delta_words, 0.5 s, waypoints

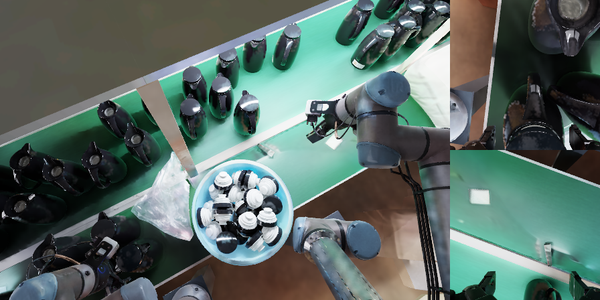R 306 703 330, -10 98 18, -68 6 -73, 87. L -327 805 -99, 12 99 7, -59 2 81, 87. Camera 1016, 0 94 34, 100 0 0

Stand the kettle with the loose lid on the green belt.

R right 0 tipaway 0 open 1 L left 30 down 30 near 20 tipaway 8 tipright 9 close 51
